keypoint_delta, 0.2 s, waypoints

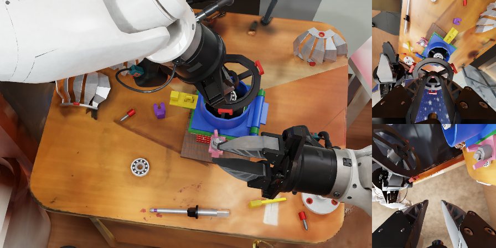R 58 719 252, -98 -17 13, -21 91 -36, 30. L 61 687 365, 45 88 13, -34 3 94, 27. Camera 924, 0 92 39, 100 0 0

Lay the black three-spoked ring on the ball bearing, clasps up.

R500500500501496502499504498 L506509508498505473480507523
